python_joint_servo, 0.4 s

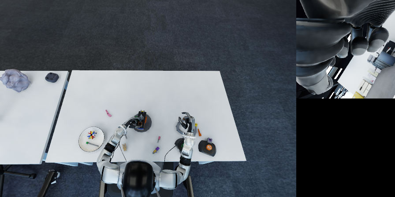R joints -4 -30 -17 -14 -1 7 9, 353 -216 272, 50 84 19, 67 -52 54, 25, tips -40 75 129, -38 113 129, -32 75 77, -47 78 73, -57 81 60. L joints -13 29 -23 0 -2 13 -19, 331 39 112, -7 -96 -25, 100 -7 -1, 28, tips 13 76 132, 11 117 130, 14 81 76, 29 84 75, 42 84 66. Camera -6 -28 1121, 48 2 -88, 8 -100 2
right.servo_j([-0.067, -0.531, -0.300, -0.243, -0.024, 0.115, 0.153])
right.gripper.move(0.025)
right.move_thumb(-0.040, 0.075, 0.129)
right.move_index(-0.038, 0.113, 0.129)
right.move_middle(-0.032, 0.075, 0.077)
right.move_ring(-0.047, 0.078, 0.073)
right.move_little(-0.057, 0.081, 0.060)
left.servo_j([-0.227, 0.507, -0.403, -0.003, -0.029, 0.225, -0.338])
left.gripper.move(0.028)
left.move_thumb(0.013, 0.076, 0.132)
left.move_index(0.011, 0.117, 0.130)
left.move_middle(0.014, 0.081, 0.076)
left.move_ring(0.029, 0.084, 0.075)
left.move_little(0.042, 0.084, 0.066)

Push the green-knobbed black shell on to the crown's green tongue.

right.gripper.move(0.028)
left.servo_j([-0.225, 0.538, -0.374, -0.042, -0.050, 0.252, -0.365])
left.gripper.move(0.034)
left.move_index(0.011, 0.118, 0.130)
